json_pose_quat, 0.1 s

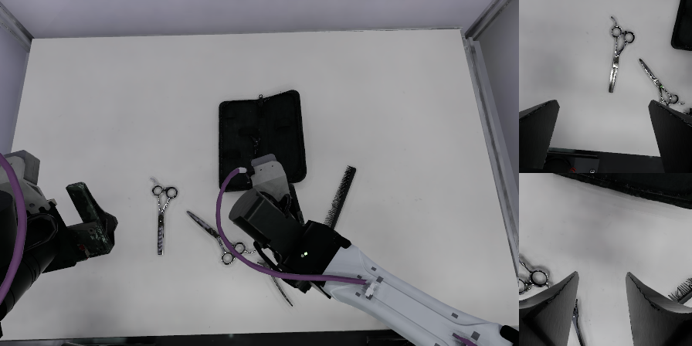R 266 -25 68, 53 16 -83, 31 -95 2, 45. L 234 268 235, 65 1 -76, 18 -97 14, 87. Camera 152 0 761, 29 0 -96, -2 -100 0
{"right": {"position": [0.266, -0.025, 0.068], "rotation": [0.040, -0.944, -0.155, -0.290], "gripper": 0.045}, "left": {"position": [0.234, 0.268, 0.235], "rotation": [0.036, 0.930, 0.111, 0.347], "gripper": 0.087}}

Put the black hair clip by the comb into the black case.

{"right": {"position": [0.221, -0.024, 0.073], "rotation": [0.070, -0.925, -0.203, -0.314], "gripper": 0.046}}
